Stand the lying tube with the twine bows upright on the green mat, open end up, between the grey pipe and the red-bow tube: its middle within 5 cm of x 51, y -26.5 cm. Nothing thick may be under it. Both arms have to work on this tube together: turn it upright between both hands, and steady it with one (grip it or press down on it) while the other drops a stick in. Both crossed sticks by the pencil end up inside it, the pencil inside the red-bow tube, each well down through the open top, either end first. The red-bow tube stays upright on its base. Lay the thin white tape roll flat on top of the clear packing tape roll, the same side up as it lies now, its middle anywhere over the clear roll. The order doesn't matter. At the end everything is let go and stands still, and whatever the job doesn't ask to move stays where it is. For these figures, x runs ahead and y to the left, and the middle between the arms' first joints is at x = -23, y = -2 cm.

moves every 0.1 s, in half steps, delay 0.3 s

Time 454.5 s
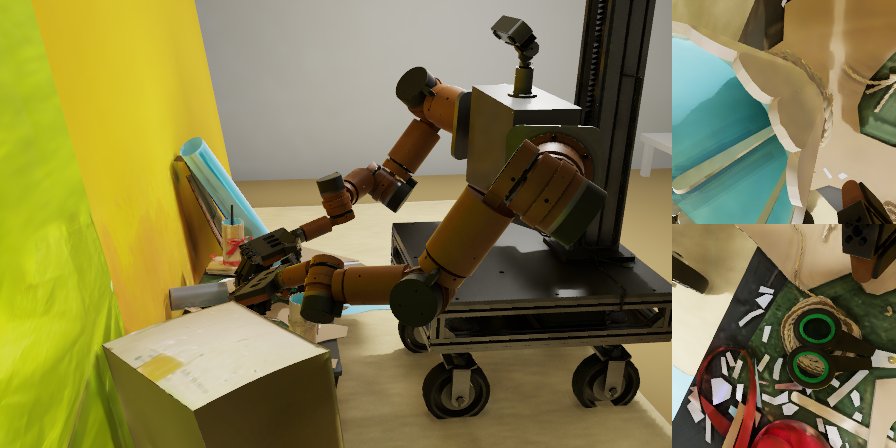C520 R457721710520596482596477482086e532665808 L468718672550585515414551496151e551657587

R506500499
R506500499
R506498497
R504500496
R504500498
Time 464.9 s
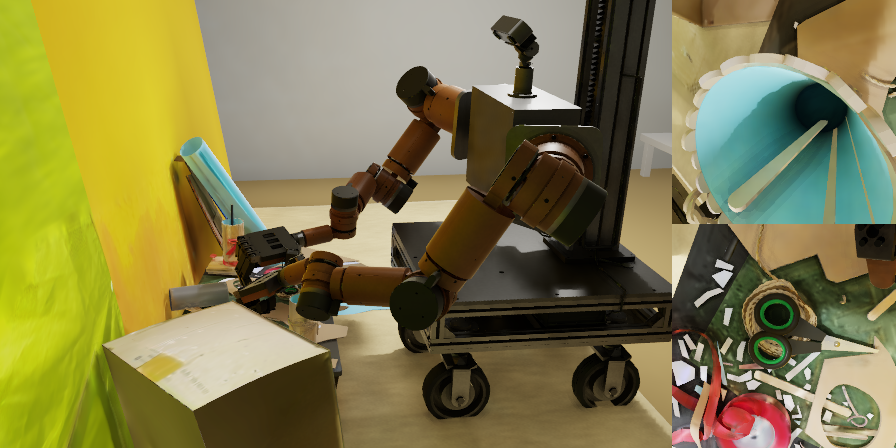C520 R448718707493600494599506484032e532663801 L473717668550587502413550504150e551658583

R490506499503500506500 L500502500
R492504497
R494504499502500504500
R494504499
R494506499502500502500e489490491
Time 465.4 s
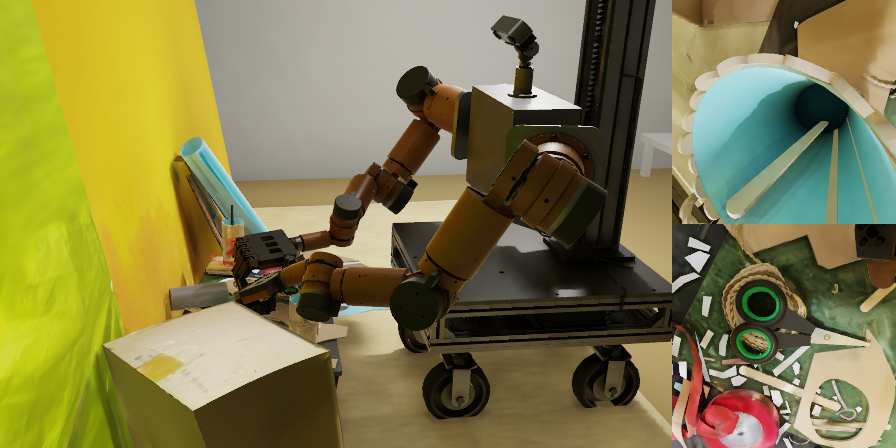C520 R445720707488599497598512485032e532662797 L473718668550587502413550504151e551658583

R494504499502500502500e489488491
R492502499502498504500
R494502499
R496504502502500502500
R496504500
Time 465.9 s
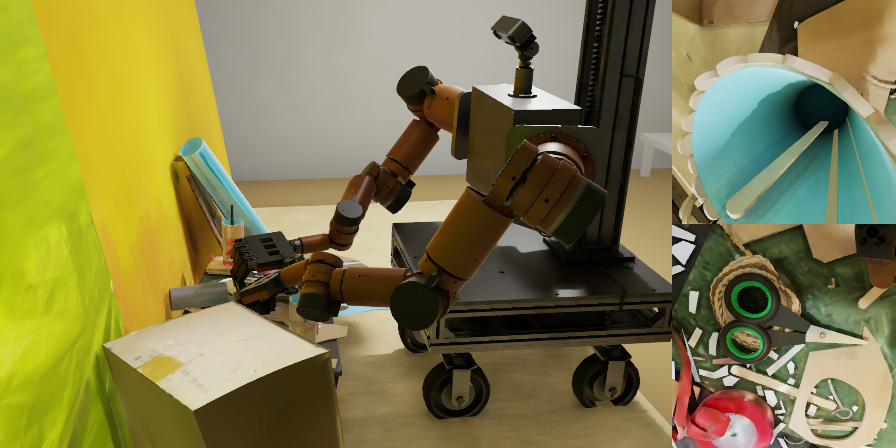C520 R443721707485599498598515486032e531660795 L473718668550587502413550504151e551658583

R496502500
R496502500502500502500
hold
R500502500
R500504500
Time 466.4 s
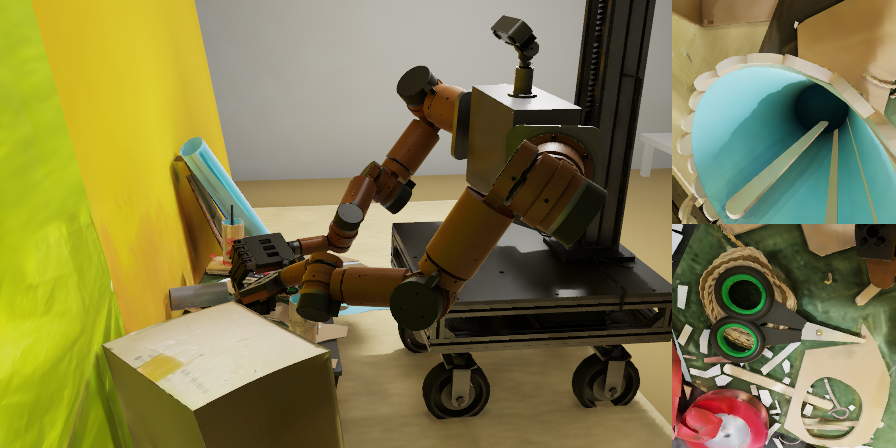C520 R442722707483599499598517486032e531660793 L473718668550587502413550504151e551658583

R500506500
R500504500e493492493
R500504500e491490493
R498504500
hold
